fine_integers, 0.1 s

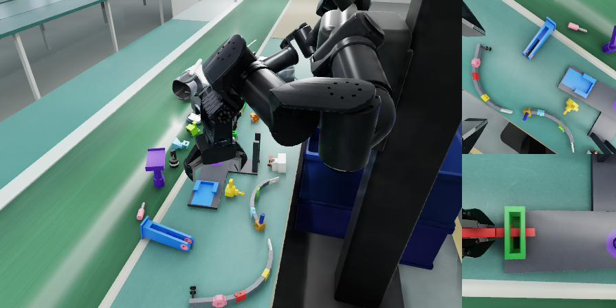R 388 -246 23, -2 19 -98, 99 10 0, 12. L 259 370 263, 6 -9 -99, -82 -58 0, 107. Camera 52 989 788, 21 -79 -57, -97 -26 0
38756,-24599,2343,-20078,-22200,-1931,1210,25900,37003,26275,27441,-14223,1446,10660

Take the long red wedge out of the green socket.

38845,-25332,2330,-20129,-22174,-1915,0,25897,36986,26279,27447,-14220,1455,10660
